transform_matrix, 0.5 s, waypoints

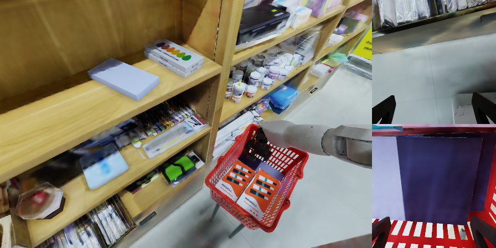R 404 -612 -552, -11 2 -99, 96 26 -10, 90. L 313 280 -546, 49 7 -87, -7 -99 -12, 83. Base. Head -34 50. Camera 182 17 373, 53 -36 -77, -56 -83 0
right matrix: -0.258 0.960 -0.107 0.404 0.965 0.261 0.021 -0.612 0.048 -0.098 -0.994 -0.552; gripper: 0.090
left matrix: 0.869 -0.072 0.489 0.313 -0.121 -0.990 0.069 0.280 0.479 -0.119 -0.870 -0.546; gripper: 0.083
base: 0.000 0.000 0.000
head: -0.592 0.876

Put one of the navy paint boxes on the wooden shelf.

right matrix: -0.270 0.962 -0.038 0.419 0.961 0.271 0.047 -0.597 0.056 -0.023 -0.998 -0.566
left matrix: 0.868 -0.072 0.491 0.313 -0.121 -0.990 0.069 0.280 0.481 -0.119 -0.869 -0.546
base: 0.000 0.000 -0.001
head: -0.592 0.878
